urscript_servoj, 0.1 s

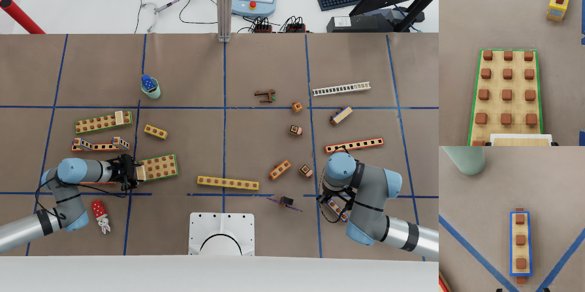R joints 23 -98 129 -98 114 -154, 193 -418 75, -26 -23 -94, -66 75 0, 45. L joints -26 -80 -107 -153 -108 -2, 284 343 53, 8 -42 -90, -98 -21 1, 63. Camera 143 -10 1103, 24 2 -97, 1 -100 -2
servoj([0.3944, -1.7130, 2.2479, -1.7024, 1.9864, -2.6893]) # right
rq_move(124) # right
servoj([-0.4520, -1.3994, -1.8658, -2.6629, -1.8763, -0.0277]) # left
rq_move(72) # left

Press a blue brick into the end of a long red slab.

servoj([0.3394, -1.7754, 2.2011, -1.5632, 1.9603, -2.6306]) # right
rq_move(123) # right
servoj([-0.4508, -1.4074, -1.8544, -2.6664, -1.8753, -0.0277]) # left
rq_move(188) # left
